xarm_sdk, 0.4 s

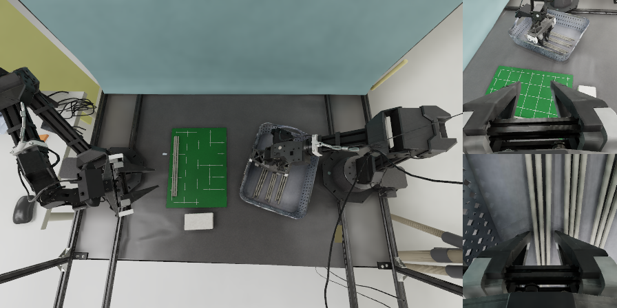R 31 -146 15, -1 -2 -100, -38 -92 2, 32. L -65 212 277, 30 -83 -46, -95 -28 -12, 39. Camera -141 -5 809, 27 1 -96, 2 -100 0
right.set_servo_cartesian([31.4, -146.2, 14.7, 178.8, -0.2, -22.4])
right.set_gripper_position(419)
left.set_servo_cartesian([-64.7, 212.1, 276.7, -165.6, -61.5, -86.3])
left.set_gripper_position(510)

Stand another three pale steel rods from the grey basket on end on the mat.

right.set_servo_cartesian([31.4, -146.1, 14.7, 178.8, -0.2, -22.5])
right.set_gripper_position(152)
left.set_servo_cartesian([-64.5, 212.2, 276.8, -165.8, -61.5, -86.0])
left.set_gripper_position(523)
